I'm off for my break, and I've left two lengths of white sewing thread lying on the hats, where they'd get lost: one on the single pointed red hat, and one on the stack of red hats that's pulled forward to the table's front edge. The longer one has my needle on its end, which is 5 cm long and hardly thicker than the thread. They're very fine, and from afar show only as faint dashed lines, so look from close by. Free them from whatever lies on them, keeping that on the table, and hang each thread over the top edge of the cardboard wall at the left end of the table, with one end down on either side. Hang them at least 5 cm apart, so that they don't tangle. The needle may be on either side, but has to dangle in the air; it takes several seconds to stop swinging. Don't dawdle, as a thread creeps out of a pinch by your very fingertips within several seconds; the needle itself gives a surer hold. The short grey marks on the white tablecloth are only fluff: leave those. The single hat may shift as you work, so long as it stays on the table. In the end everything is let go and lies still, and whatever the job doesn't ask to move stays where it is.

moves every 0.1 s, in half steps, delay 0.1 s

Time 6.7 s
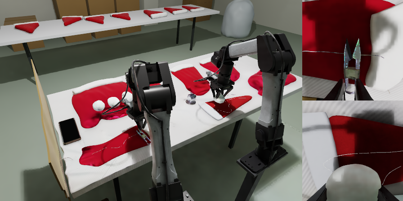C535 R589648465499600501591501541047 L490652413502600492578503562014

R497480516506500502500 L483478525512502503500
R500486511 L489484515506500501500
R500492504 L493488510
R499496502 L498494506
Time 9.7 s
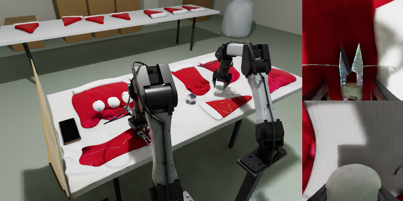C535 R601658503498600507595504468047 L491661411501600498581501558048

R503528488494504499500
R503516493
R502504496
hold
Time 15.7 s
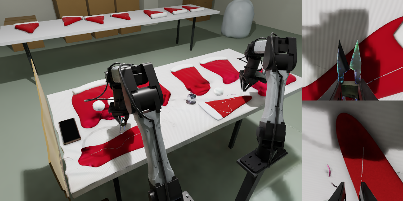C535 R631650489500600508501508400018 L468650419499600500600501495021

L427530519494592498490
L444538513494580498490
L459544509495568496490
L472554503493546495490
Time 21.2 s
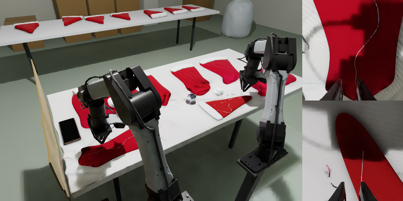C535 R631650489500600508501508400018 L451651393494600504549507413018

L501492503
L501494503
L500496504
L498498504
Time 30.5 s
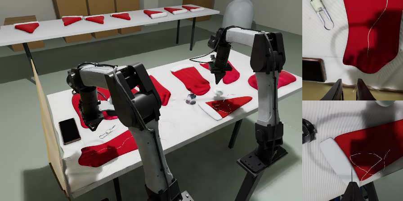C535 R583631472500600500600500504000 L445638395491599508548511413018

R403494443502420501500 L530578491494506493500
R403496443502420501500 L527556492494506493500
R403500441502418501500 L522536494495504496500
R406504440504418502500 L520526493495504496500
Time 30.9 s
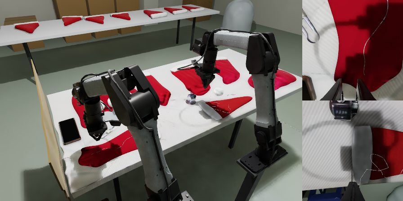C535 R566632463500600499590500545000 L447649394492599506547509412018

R409512437502418501500 L520520493495504496500
R414516437502418501500 L519518495495504496500
R415520435501420503500 L519518495495504496500
R416528432500420500500 L519518495495504496500
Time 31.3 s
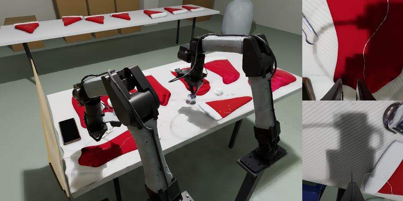C535 R551636453501600500563500578000 L447649394492600506547509412018

R417534430498418499500 L515514496
R417540430496418498500 L508508497
R421550431495420496500 L503504499
R422558432494422493500
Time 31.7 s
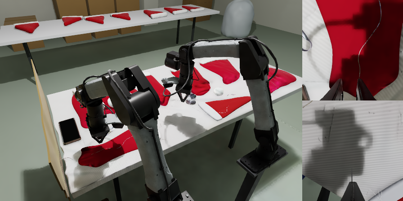C535 R537639443499600501526499597000 L449651394494600505546507411018

R433552439494430493500
R441542449495438496500
R452526469496456498500
R460514481497468501500
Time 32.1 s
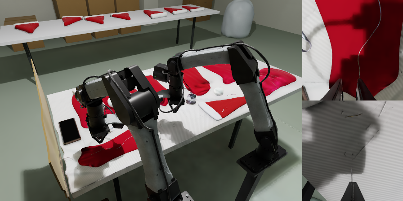C535 R528647433503600499491502600000 L449651394494600504546507411018

R471506492499480502500
R478502495499488502500
R481502498499492502500
R481502498
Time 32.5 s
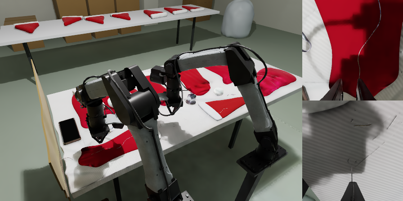C535 R526648432503600499482502598000 L449651394494600504546507411018

R484504497
R485502496
R489502495
R491500496
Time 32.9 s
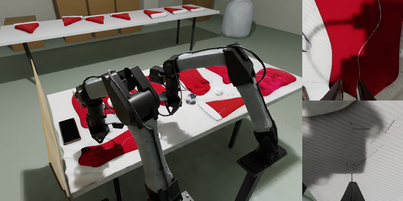C535 R525649432503600499480501598000 L449651394494600504545507411018

R494500498
hold
hold
hold
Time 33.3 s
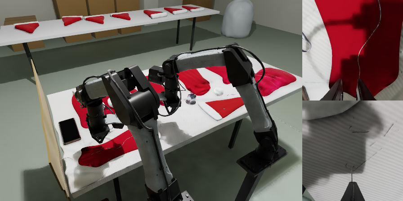C535 R524649432502600500479501598000 L449651394494600504545507411018

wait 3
L503514499499502497500
L506526496495504496500
L509538493492506492500
L512544492491508492500
L509538495492506492500
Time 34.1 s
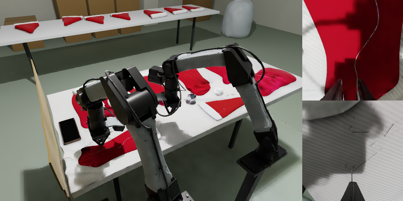C535 R524649432502600500479501598000 L450656393497600501544503410018

L509532495492504492500
L506524496494502493500
L506520496495502496500
L503510499
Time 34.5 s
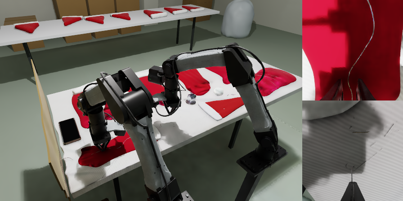C535 R524649432503600500479501598000 L452662392501600497542497409018

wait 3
L503506499
L503512499
L503512499
L503510497
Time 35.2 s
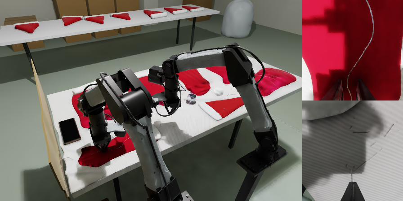C535 R524649432502600499479501598000 L452662392501600496542496409018

L503510497
L503510497
L503508497499500497482
L503508497499500497482
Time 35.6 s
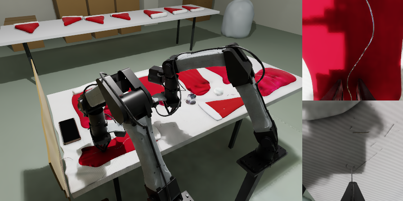C535 R524649432502600499479501598000 L451663392500600497542497409011

L505508493
L506508492
L505508493
L505506493
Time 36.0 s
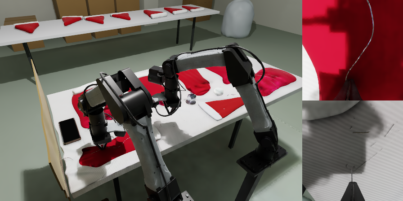C535 R524649432502600499479501598000 L451663393500600498542498409000

L502498494499498497500
L501488498502498501500
L497468501507498505500
L493448506511498509500
L489430511516498513500
L483410519521498518500
L475390524521494518500
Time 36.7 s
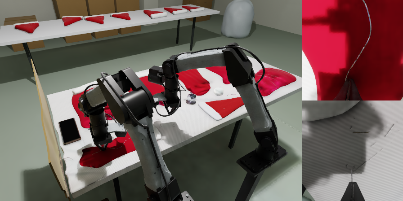C535 R524649432502600499479501598000 L452662392500600498542498409000

L472380525518492514500
L463378530517486512500
L456374536518482510500
L459392535518482510500
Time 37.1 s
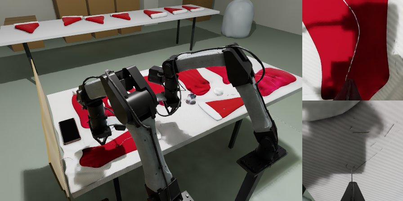C535 R524649432502600499479501598000 L453651391501600496543496410000

L462414532518484510500
L470442524516488509500
L476456520513490510500
L477460518513492510500
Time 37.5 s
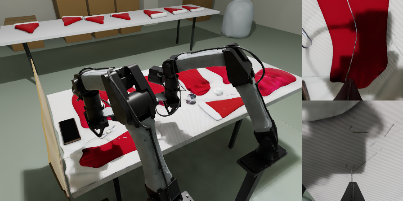C535 R524649432502600499479501598000 L451644393501600498546498411000

L477460518513492510500
L477460518513492510500
L477460518513492510500
L480464516512494507500
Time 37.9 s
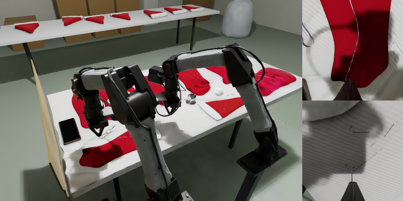C535 R524649432502600499479501598000 L450643394500600499548499412000

L487472510508496506500
L493478506507498505500
L498484504
L498486504
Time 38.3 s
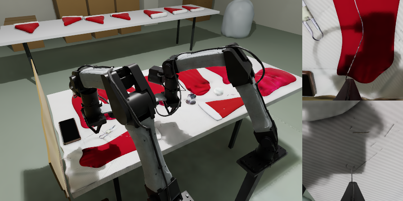C535 R524649432502600499479501598000 L448641395498600502550503413000

L499488502
L499490502
L500494500
L500498500
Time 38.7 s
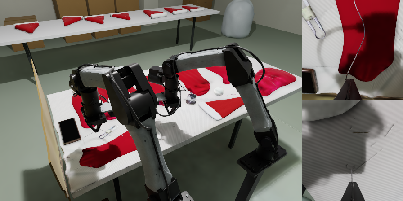C535 R524649432502600499479501598000 L448639395497600503550504413000

hold
hold
hold
hold
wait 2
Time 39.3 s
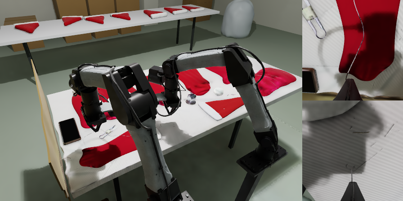C535 R524649432502600499479501598000 L448639395497600503550505413000

hold
hold
hold
hold
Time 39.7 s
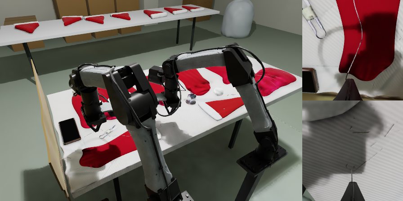C535 R524649432502600499479501598000 L448639395497600504550505413000

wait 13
L498492499502500501500
L494482499504498502500
L483450499509496508500
L474424500514492513500
L458384502521488522500
L449358502528486527500
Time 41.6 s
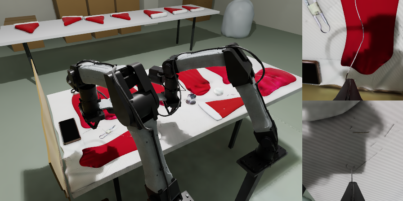C535 R524649432502600499479501598000 L446632395493600507551509415000

R490502493502498501500 L444346500529482530500
R480504487 L441346495529482530500
R452510469507492503500 L426362484529480530500
R429514457511488505500 L410374472528478531500
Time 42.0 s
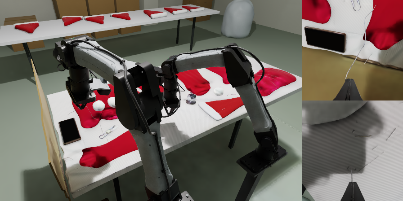C535 R522649430502600499477501597000 L437607394477595521554531422000

R412518445514486504500 L390412451519476528500
R406520445517486505500 L375442440509478524500
R408520450520488504500 L370486438501480518500
R410520455520488504500 L369522440494484513500
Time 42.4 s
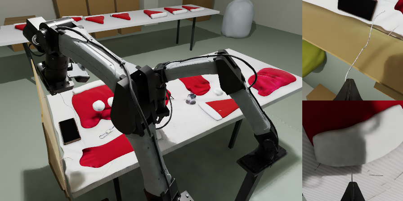C535 R507652419499600504466496594000 L420588385457585529558551436000

R425520468518492503500 L386544451493488510500
R442522477516496503500 L403548458493490510500
R460522487511500500500 L429558468489492500500
R466522492509504499500 L445582470485494485500
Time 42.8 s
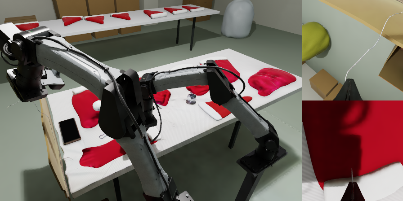C535 R493656411495599510458489590000 L403589377446580526558557442000

R468526493507506499500 L449592476484496480500
R471530492507506499500 L450586481487496484500
R475528493506506501500 L462562486491496490500
R480524496504506500500 L472546490492498492500
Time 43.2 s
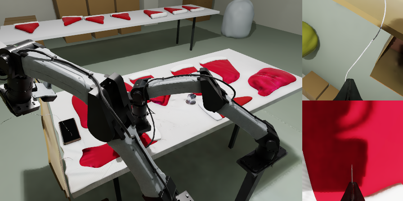C535 R488660408495599511458488590000 L397601373453586520564548440000

R488512503504506500500 L479532493495498496500
R495506507504504500500 L482526497
R499502508504504500500 L484526497
R501504507504504500500 L484526497
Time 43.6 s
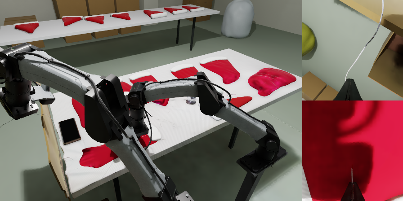C535 R486662407495599511458488590000 L396602372454587519565547440000

R501502507504504500500 L484526497
R501504507505504498500 L484526497
R504504506 L486522498
R500504504 L490512498
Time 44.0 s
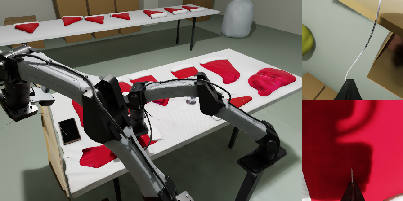C535 R486662407496599512459487590000 L395605372456588518566545440000

R501502503 L494500498
L496496498
L498496499
hold
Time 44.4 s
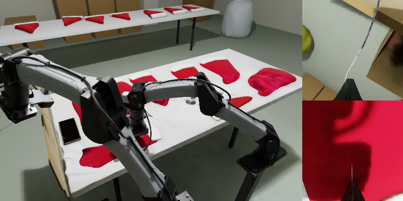C535 R486662408496599514460486591000 L394606372456588517566545440000

hold
hold
hold
hold
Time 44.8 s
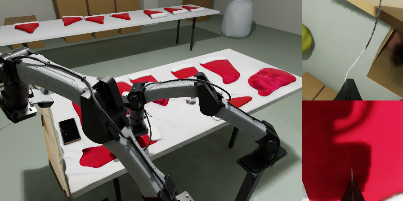C535 R486662408496599514460486591000 L394606372455588517566545440000

hold
hold
hold
hold
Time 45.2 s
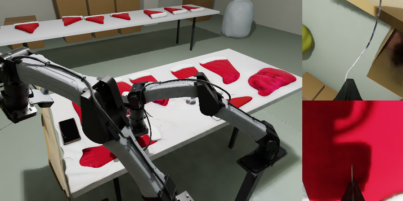C535 R486662408496599514460486591000 L394606372455588517566545440000

hold
hold
hold
hold
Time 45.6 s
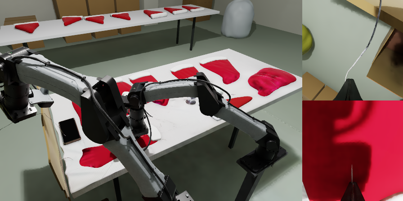C535 R486662408496599514460486591000 L394606372455588517566545440000

hold
hold
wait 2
R500502500500500500525 L500500500500500500535
R500502500500500500525 L500500500500500500535
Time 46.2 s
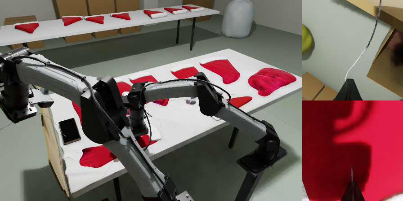C535 R486662408496599514460486590005 L394606372455588517566545440008

R501502498498500499515 L500500500500500500520
R502504496
R502504496
R502504496
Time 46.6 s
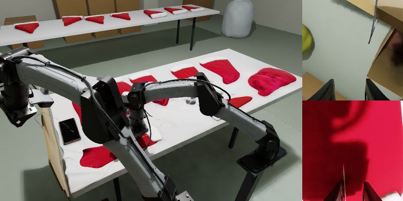C535 R486662408496599515460484590024 L394606372455588517566545440035

R502504496
R502504496
R502492496497500503500 L503488499502498501500
R503480497493498506500 L504476500505496504500
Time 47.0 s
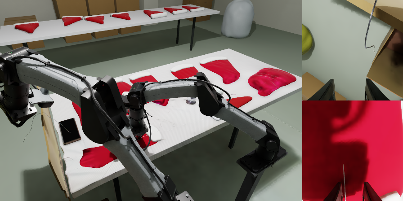C535 R486662408496599515460484590024 L394606372455588517566545440035

R509452495487498514500 L513442499513490510500
R511422494482498521500 L525414498520482515500
R527398498481502524500 L550398506529466508500
R531374513485508530500 L572394514536454502500
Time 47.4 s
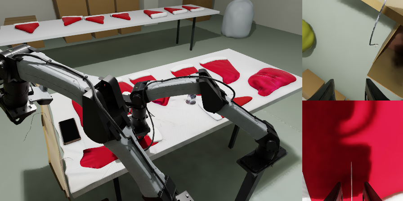C535 R488661406495599508460490591024 L394601372452586518568549445035

R564360538492526534500 L589426527540442489500
R590360554497540533500 L595454538542436479500
R618368559497554527500 L600476541543430471500
R627376563498560525500 L599486538545426467500
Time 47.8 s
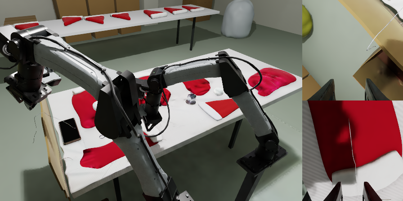C535 R500647410485599503472492596024 L407591376453586520581551472035

R631384565498564525500 L602494535544424464500
R634388564497564527500 L603500533543424462500
R634392564499564528500 L601510532543422460500
R637394561500562526500 L601516532543424460500
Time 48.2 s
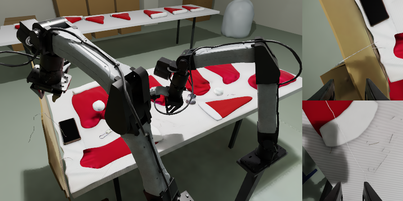C535 R522633420478597507505494600024 L421591383460589521592538511035

R632404552499558522500 L603526533539422460500
R623412548498554519500 L605532538536422461500
R602428537499546517500 L609548540526418463500
R587440531502538516500 L608562537518414464500
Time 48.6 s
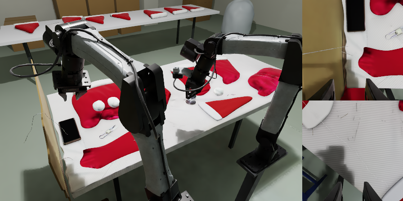C535 R542620429474596512535498594024 L436596389468592523586517548035

R562454518503526514500 L603576533512410466500
R547464512504518510500 L596584526509406469500
R529474504505512509500 L592588520507406468500
R520478500506508507500 L590586519506406470500
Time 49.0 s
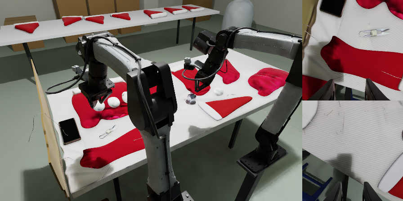C535 R551615433472595514547501588024 L453609397478596516563501578035

R517478496506506507500 L592586520506406470500
R518478499506506507500 L593590522504406469500
R518478499507504505500 L595596523503406468500
R518478499507504505500 L596604524500408465500
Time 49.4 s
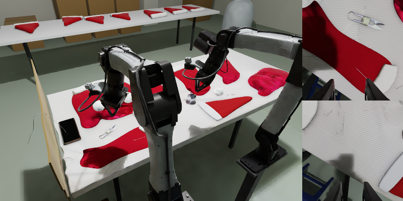C535 R551615433471595514548502588024 L467622403485598512525492596035

R513482499507504505500 L590616519498412464496
R509490499 L583622514497416466500
R504498502 L566612502498428475488
R501502503 L553602494494440482490
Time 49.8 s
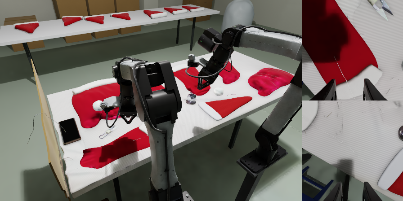C535 R553612432469594516549501587024 L478639409494599512484487598029

R500502504 L537578485492456488492
R500502504 L527560483491468490500
L521538481492480492500
L519526482493488495500
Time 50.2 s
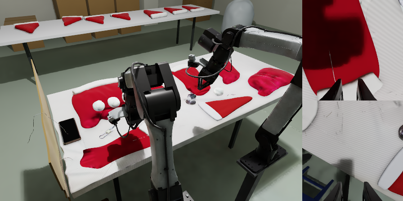C535 R553612432469594516550501587024 L482649410496599512463488592018

L519522482492494494500
L519522482493498495500
L519520482493498497500
L519520482491500496500
